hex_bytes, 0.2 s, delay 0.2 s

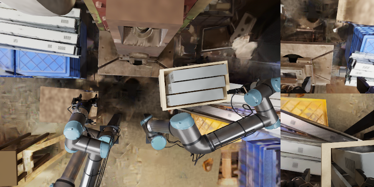R 679 1071 -45, -13 98 -17, -99 -14 -5, 87. L -261 998 -57, 1 88 48, -100 1 0, 88. Camera 1539, 5 100 -5, 100 -5 0

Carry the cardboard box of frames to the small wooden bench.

80280B7FE80080080000D800800800800800800000
